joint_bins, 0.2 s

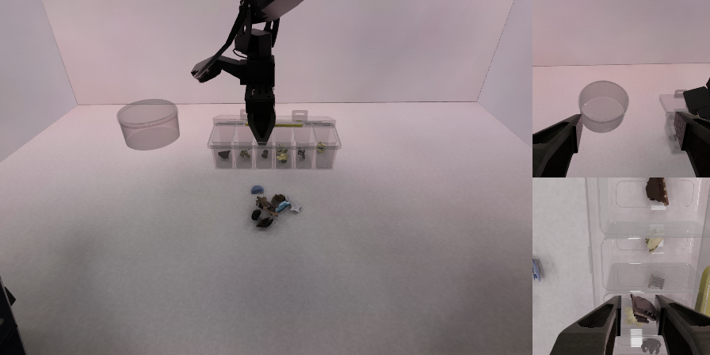R joints 36 44 -18 -2 62 -51, 411 24 66, 1 0 -100, 100 1 1, 23. L joints -5 -55 61 -5 19 0, 270 268 335, 90 -12 -42, -9 -99 10, 69. Camera -101 11 337, 81 1 -59, 1 -100 -1

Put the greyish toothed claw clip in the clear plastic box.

128 129 128 128 127 129 141 128 128 128 128 128 128 255
